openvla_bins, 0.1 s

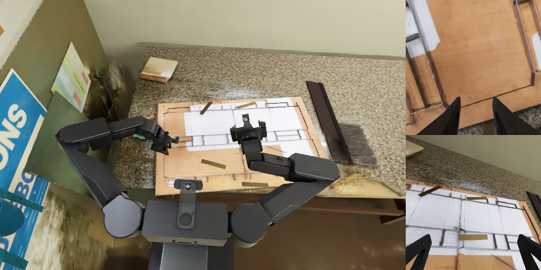R 194 -44 996, 5 -55 83, 96 -19 -19, 99. L -175 78 1137, 34 60 73, -22 80 -55, 37. Camera 1088, 2 -56 -83

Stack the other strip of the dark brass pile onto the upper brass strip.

128 128 128 128 128 128 253 139 129 128 129 127 130 97
